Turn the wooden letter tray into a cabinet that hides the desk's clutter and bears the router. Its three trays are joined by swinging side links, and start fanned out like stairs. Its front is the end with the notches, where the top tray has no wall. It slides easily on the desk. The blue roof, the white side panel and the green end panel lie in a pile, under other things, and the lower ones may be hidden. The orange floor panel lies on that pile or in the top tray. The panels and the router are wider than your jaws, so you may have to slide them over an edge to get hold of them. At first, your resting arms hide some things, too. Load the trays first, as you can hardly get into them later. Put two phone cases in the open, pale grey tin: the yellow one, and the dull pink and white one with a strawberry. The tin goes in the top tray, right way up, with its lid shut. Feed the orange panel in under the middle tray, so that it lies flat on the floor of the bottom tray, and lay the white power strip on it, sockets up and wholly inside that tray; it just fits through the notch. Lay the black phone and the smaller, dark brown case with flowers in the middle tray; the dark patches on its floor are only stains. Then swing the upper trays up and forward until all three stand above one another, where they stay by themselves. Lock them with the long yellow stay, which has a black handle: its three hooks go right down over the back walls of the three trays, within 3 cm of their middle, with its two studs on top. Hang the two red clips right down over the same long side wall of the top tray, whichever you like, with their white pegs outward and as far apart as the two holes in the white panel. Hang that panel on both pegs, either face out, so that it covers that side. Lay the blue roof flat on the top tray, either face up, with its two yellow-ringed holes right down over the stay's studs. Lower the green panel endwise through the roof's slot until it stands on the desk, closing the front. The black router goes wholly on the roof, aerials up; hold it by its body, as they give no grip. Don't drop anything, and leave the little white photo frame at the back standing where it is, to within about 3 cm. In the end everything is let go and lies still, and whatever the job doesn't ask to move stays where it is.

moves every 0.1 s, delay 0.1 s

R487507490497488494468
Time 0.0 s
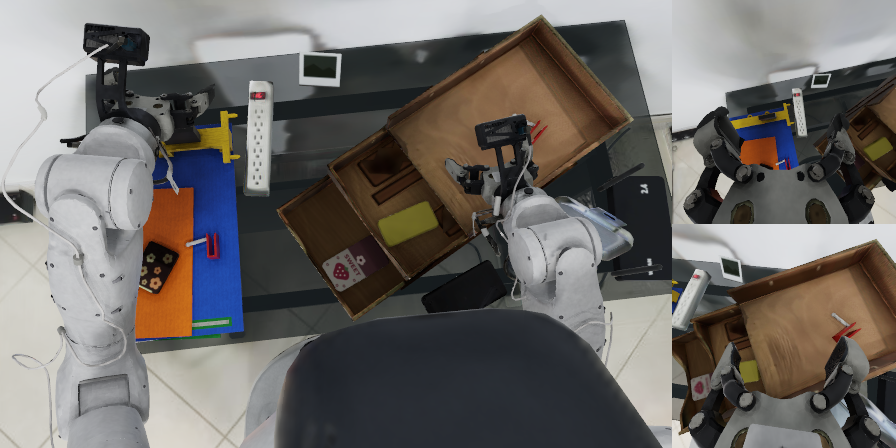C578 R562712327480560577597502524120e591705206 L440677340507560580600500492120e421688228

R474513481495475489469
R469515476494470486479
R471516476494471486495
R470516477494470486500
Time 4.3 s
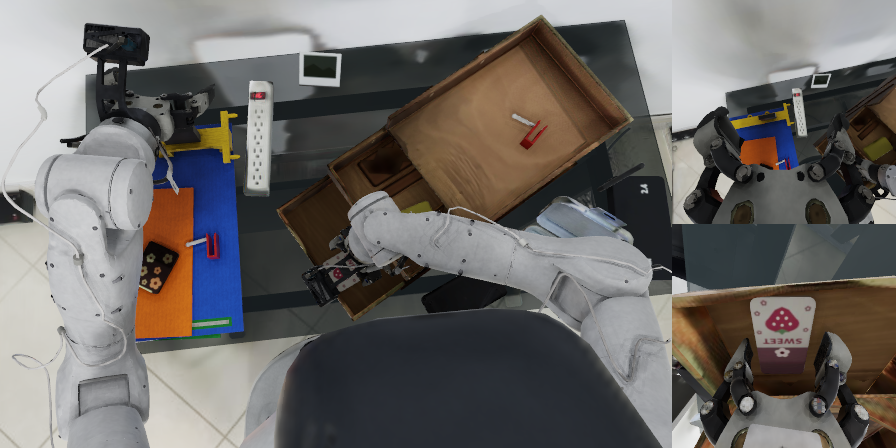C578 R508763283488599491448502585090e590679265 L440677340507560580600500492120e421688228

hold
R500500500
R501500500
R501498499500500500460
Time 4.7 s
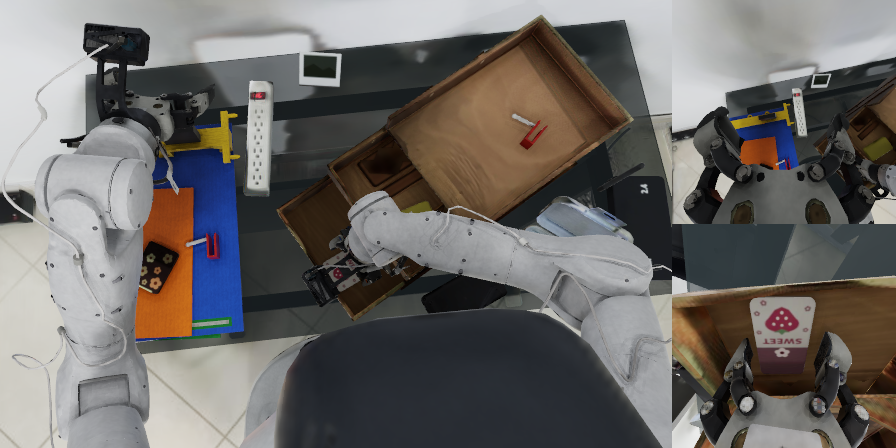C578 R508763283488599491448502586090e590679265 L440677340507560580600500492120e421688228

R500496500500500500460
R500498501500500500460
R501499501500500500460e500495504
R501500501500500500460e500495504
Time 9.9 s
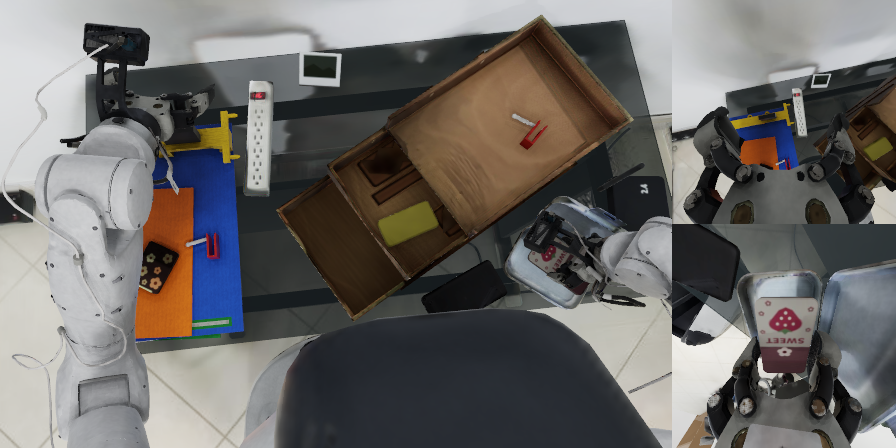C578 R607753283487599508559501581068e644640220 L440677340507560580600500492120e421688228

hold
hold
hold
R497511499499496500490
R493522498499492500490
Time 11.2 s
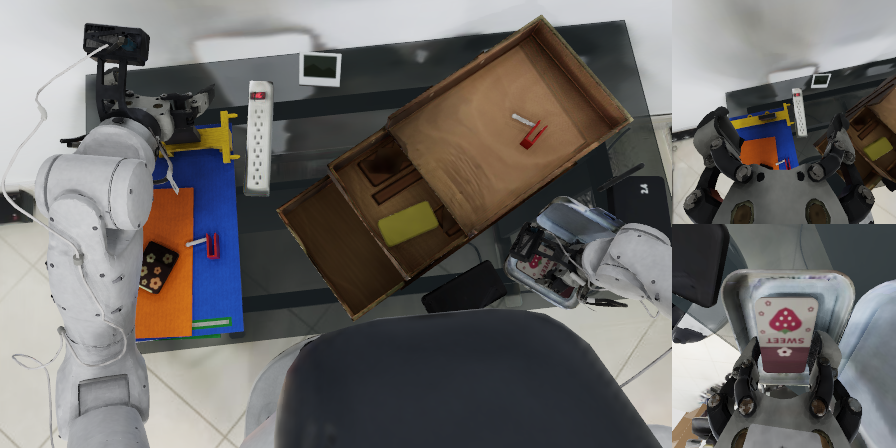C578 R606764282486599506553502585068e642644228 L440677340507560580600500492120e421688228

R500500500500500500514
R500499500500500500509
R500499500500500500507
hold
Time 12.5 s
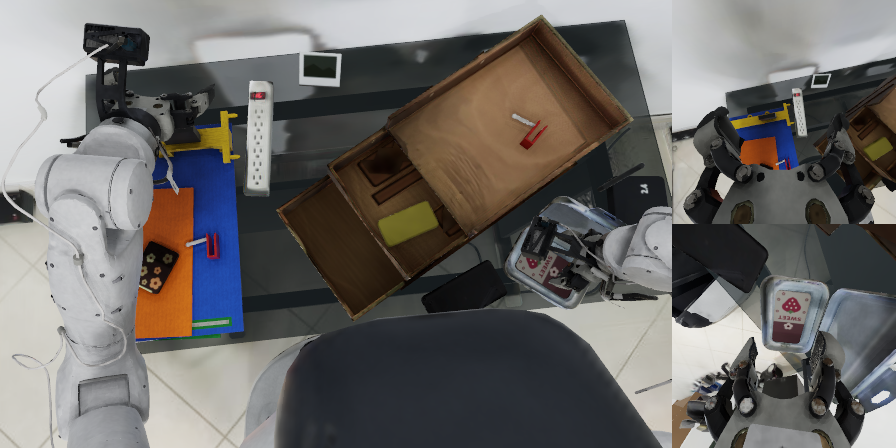C578 R602739282486599503542503591077e644639218 L440677340507560580600500492120e421688228

R457451520502484501500
R449458521502484501500
R447462522502484500500
R443469522502485500500
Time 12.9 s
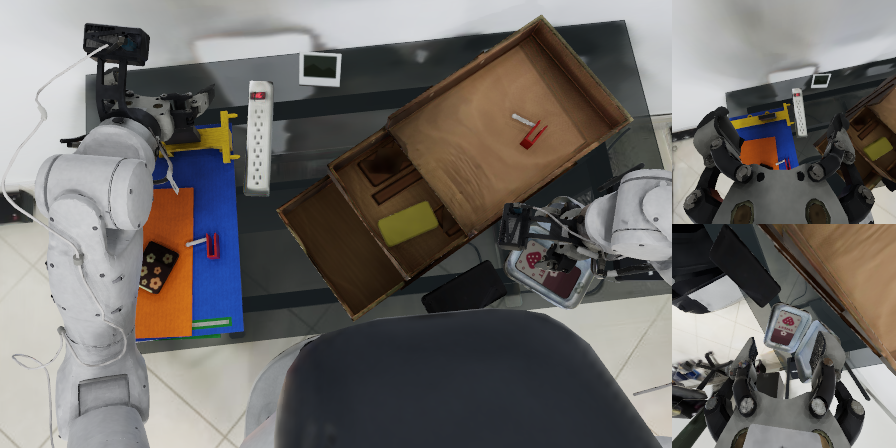C578 R585722288486599500521503598077e642640226 L440677340507560580600500492120e421688228

R441473523502485501500
R439481523501484501500e474507558
R439486524501484500500e467508559
R439501520500482500500
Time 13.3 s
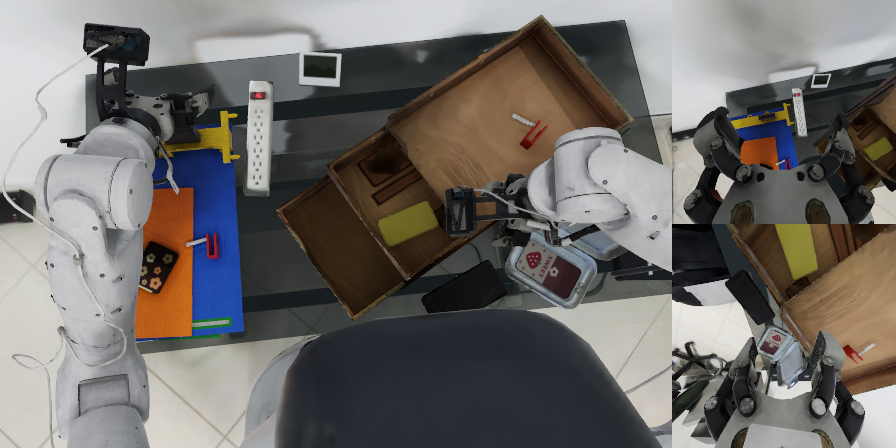C578 R562712296486599498499501600077e634641247 L440677340507560580600500492120e421688228

R443513519500479500500
R457533514499480500500
R471548509499481500500
R486547501498489499500e480516513
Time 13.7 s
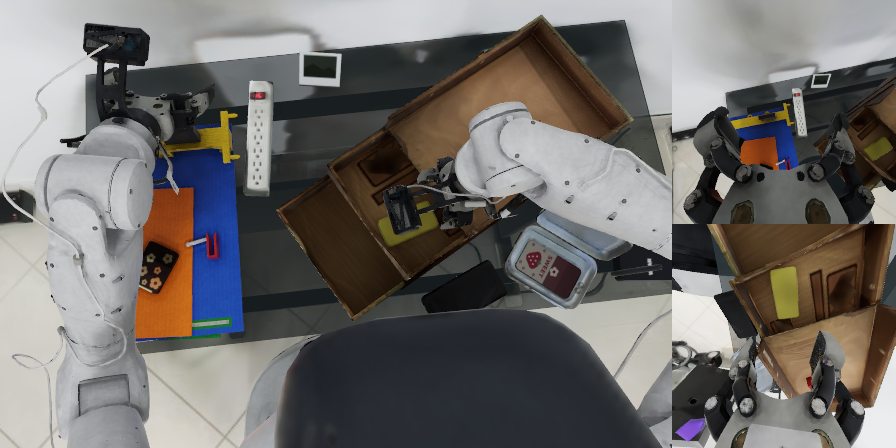C578 R541719303486599496471500596077e619645264 L440677340507560580600500492120e421688228

R492539497498496500500e488512507
R498521499
R500508498
hold
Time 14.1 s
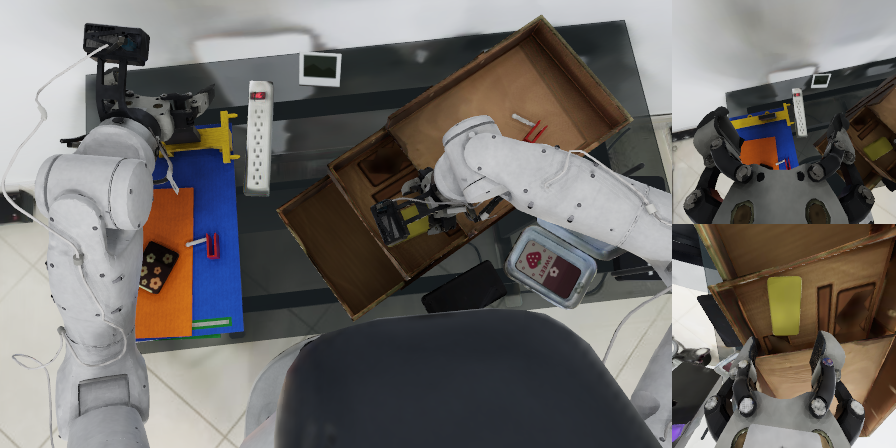C578 R539732303487599493464502593077e614650267 L440677340507560580600500492120e421688228

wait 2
R497514500500499500500
R496529499500498500500
R496536496
R497536495499499499500
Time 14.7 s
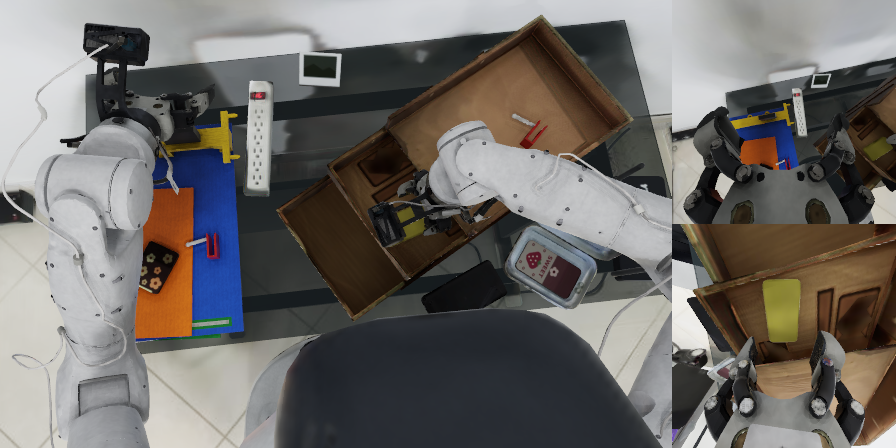C578 R537740303487599494462501593077e612654267 L440677340507560580600500492120e421688228

R498530496
R498525497
R499514498e496500503
R500506498e498496503
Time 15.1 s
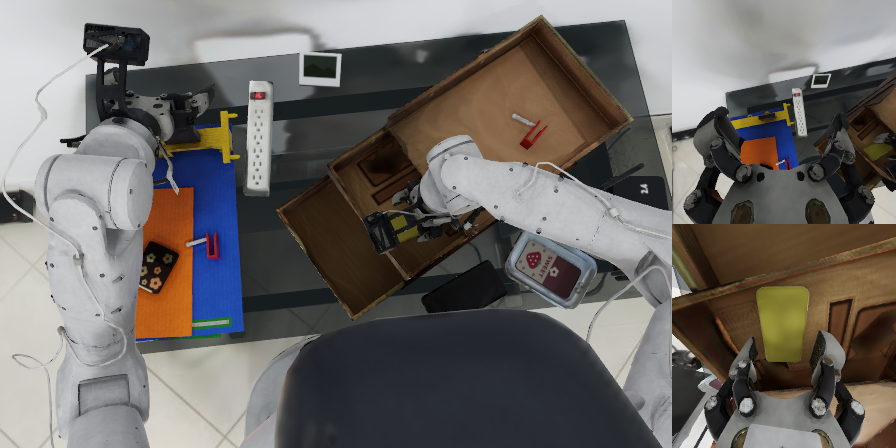C578 R536749302487599493462502592077e610658268 L440677340507560580600500492120e421688228

hold
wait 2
R500501501
R500502501
R500503500
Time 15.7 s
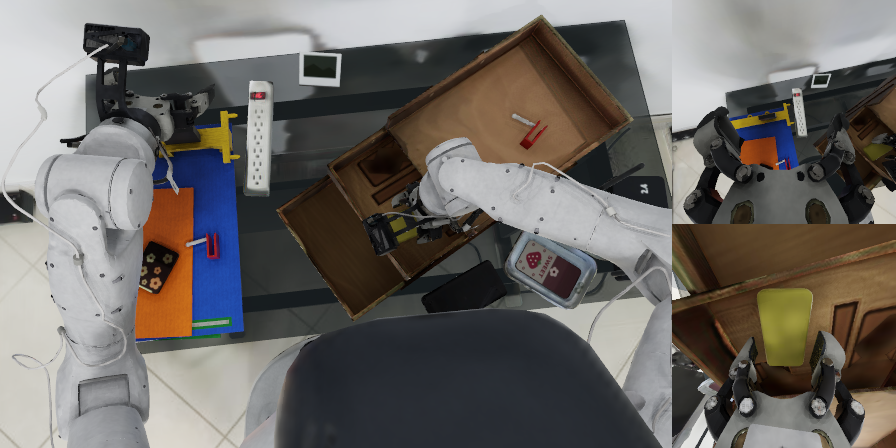C578 R536750302488599493462502592077e609657268 L440677340507560580600500492120e421688228

R500503499
R500504499e498493504
R501504499e497492505
R500500500
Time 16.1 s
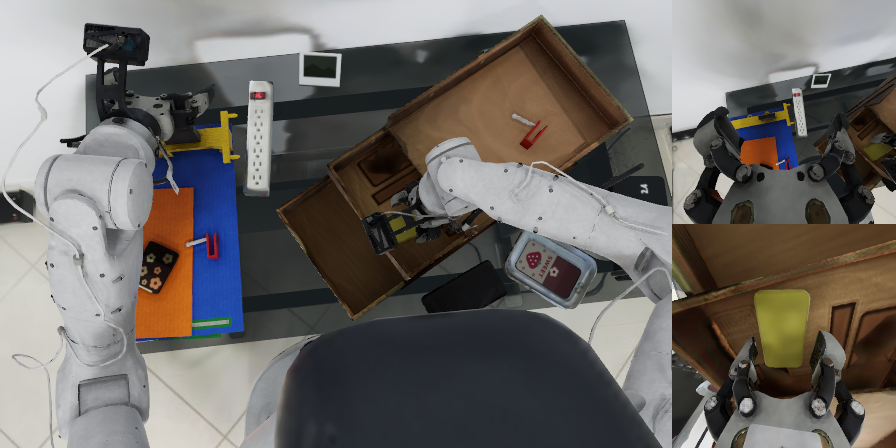C578 R536750302487599493462501592077e609656269 L440677340507560580600500492120e421688228

hold
hold
hold
R501499500500500501460
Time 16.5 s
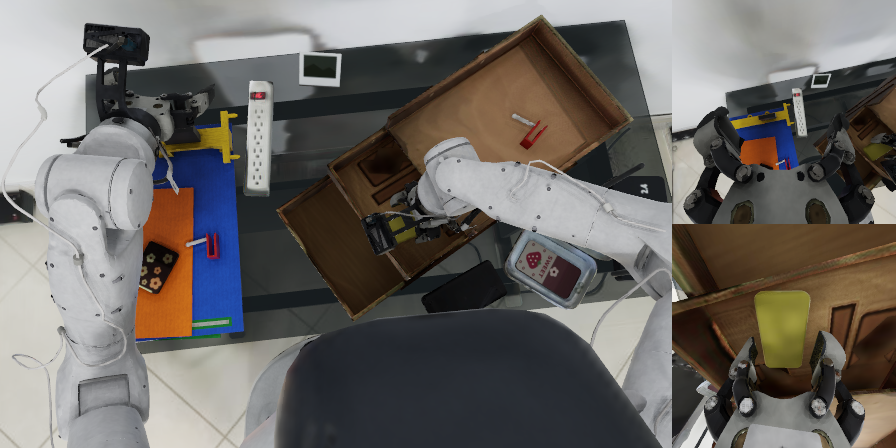C578 R536750302487599493462502592077e608655270 L440677340507560580600500492120e421688228

R500498500500500501460
R501499501500500500460
R501499501501500500460
R501500500500500500460
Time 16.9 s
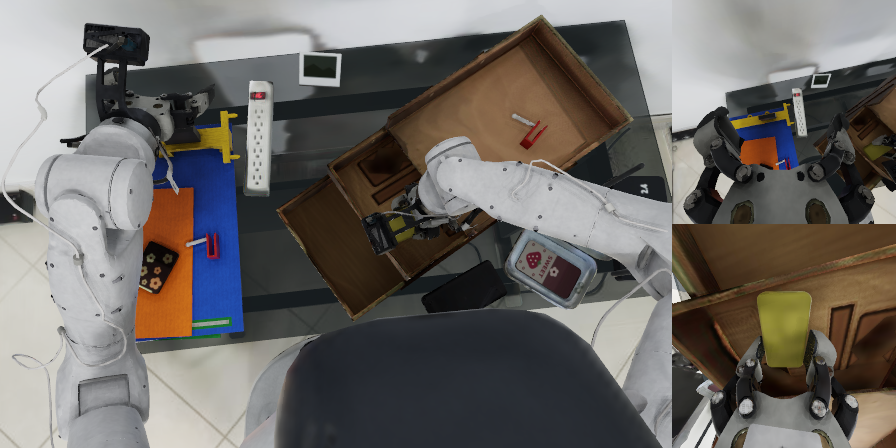C578 R536750302486599493462502592057e608655270 L440677340507560580600500492120e421688228

R501500500500500500460
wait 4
R503495501500493501490
R506490503499487503490
R505486504496488507490
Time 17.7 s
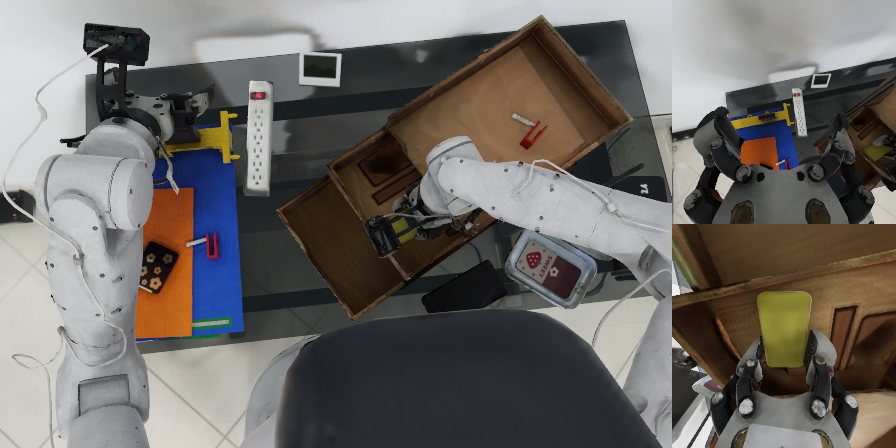C578 R537749301486599491455502589057e609654270 L440677340507560580600500492120e421688228

R503485505494490510490e503479504
R499483504491495516490e500467508
R500482504488497519490
R500479505490499516490
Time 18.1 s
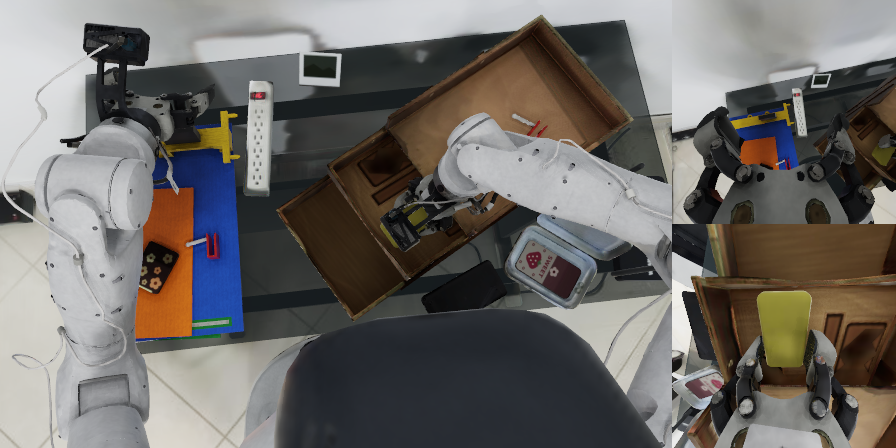C578 R535742301466591475443502582057e610646271 L440677340507560580600500492120e421688228

R500477503492499512490
R500471503497500505490
R501468503500502499490e500465502
R511454498501512495490e517453487
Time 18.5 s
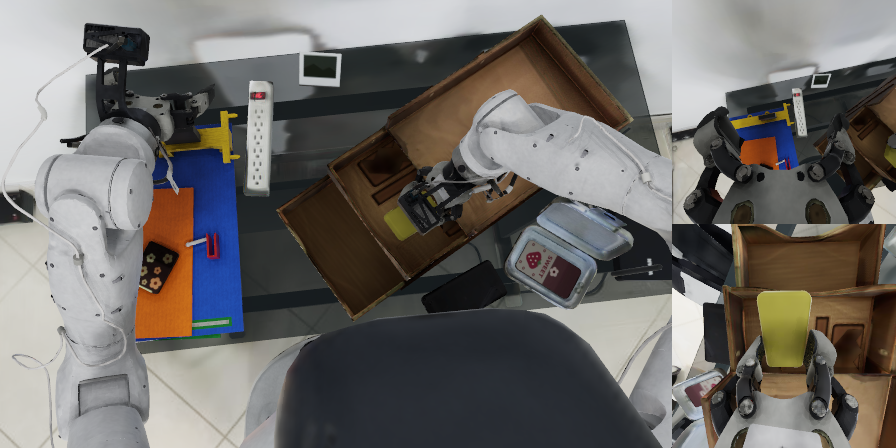C578 R535733302457585468444502583057e611637271 L440677340507560580600500492120e421688228

R524444494501521491490
R543452487501525491490
R553466482501524491490
R563486477500523491490
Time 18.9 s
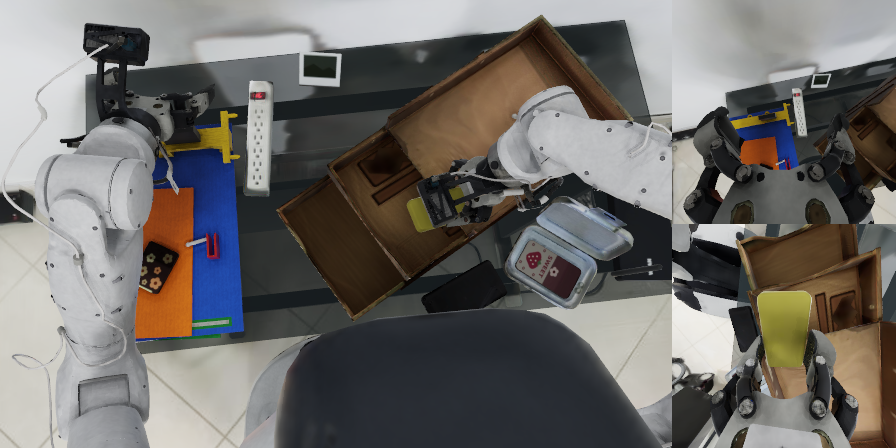C578 R547715299460590482471507596057e622622259 L440677340507560580600500492120e421688228

R564494477501521493490
R564505476500520494490
R561510477500519495490
R558518478501519496490
